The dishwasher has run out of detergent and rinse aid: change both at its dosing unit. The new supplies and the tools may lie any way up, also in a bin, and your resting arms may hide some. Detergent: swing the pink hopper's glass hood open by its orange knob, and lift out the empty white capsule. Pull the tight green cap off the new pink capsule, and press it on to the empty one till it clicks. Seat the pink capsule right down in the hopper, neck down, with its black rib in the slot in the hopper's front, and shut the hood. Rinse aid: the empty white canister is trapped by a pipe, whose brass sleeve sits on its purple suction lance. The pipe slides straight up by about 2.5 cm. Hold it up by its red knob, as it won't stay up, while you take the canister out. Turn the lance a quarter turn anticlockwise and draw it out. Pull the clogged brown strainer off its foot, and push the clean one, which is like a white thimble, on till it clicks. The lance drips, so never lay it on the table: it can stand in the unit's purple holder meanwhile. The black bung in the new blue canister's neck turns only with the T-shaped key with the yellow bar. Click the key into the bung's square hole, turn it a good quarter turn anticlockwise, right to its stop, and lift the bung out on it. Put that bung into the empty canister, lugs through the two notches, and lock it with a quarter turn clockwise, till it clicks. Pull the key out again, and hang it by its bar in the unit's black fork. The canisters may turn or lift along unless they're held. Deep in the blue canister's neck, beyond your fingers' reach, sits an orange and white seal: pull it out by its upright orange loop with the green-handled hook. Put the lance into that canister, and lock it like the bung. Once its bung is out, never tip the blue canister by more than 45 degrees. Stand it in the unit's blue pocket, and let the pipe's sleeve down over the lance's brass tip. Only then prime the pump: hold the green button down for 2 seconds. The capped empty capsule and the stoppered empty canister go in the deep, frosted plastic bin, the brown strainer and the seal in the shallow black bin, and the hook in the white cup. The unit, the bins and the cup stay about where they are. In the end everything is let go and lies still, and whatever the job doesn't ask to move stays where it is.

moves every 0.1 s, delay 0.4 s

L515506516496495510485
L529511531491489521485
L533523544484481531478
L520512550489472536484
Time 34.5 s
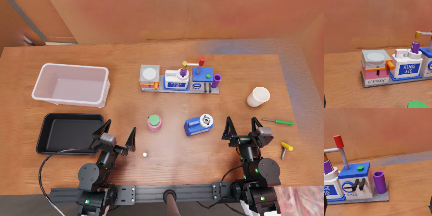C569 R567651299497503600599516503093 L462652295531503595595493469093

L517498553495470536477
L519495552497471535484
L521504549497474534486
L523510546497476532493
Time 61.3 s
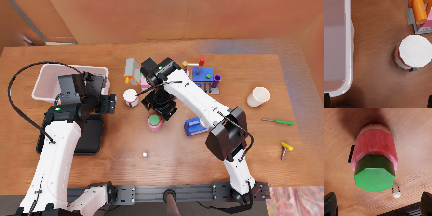C569 R491671307480594473580500440076 L442656322511582556598500481085

R497501502 L505473509509504498500
R498501502 L505473509509504498500
R498502501 L505473509509503498500
R498502501 L505473509509503498500
R498502501 L505473509509503498500
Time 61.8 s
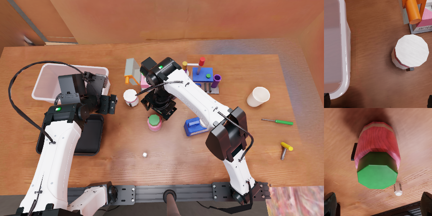C569 R490670308479594474580501440076 L443656322512582556598500478085

R498502501 L505473509509503498500
R498502501 L505473509509503498500
R498502501 L504476508508503498500
R498502501 L503482505506502499500
R499502501 L501489503504501499500
R499502501 L500493502
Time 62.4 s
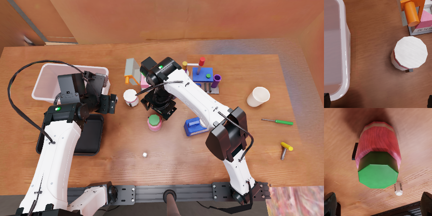C569 R490670308479594474580501440076 L443655323513581557597500478085

R499502501 L500494502
R499502501 L500494502
R499502501 L499494502
R499502501 L499494502
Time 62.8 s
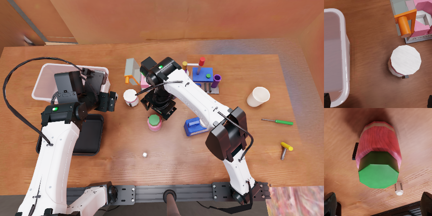C569 R490670308479594474580501439076 L444651324515579560597499476085

L499494502
L499494502
R500507497500501498500 L499494502
R501514493501502497500 L499495501
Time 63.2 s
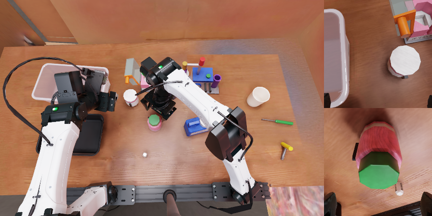C569 R490670308479594474579501439076 L444651324516578560597499476085

R502520491500502496500 L499496501
R502520490500502496500 L499497501
R499514492
R500512493
R501509494
R501506494
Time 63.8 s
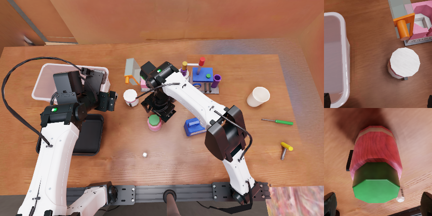C569 R490676307480594472578498438076 L444650324516577561597499476085

R501501496
R502497497
R501495501503500501500
R499496503502500502500
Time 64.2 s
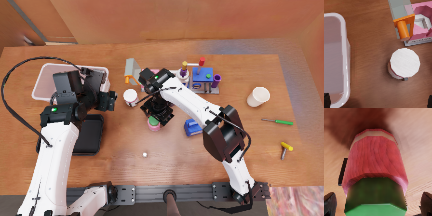C569 R488683305481594472578497437076 L444650325516577561597499476085

R500495502
R500495501
R500495501
R500495501
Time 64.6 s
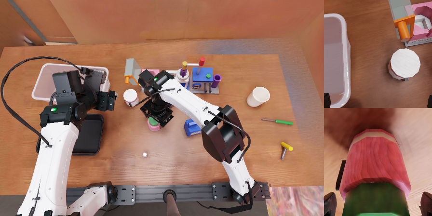C569 R488684304481594472577497437076 L444649325516577562597500476085

R500496501
R500496501
R500496500
R501496500
R501496501
R501496500
R501496500
R501496500
R501496500
R501496500
R502496500
R502496500
R501495500
R500496500
R500496499
R500496499
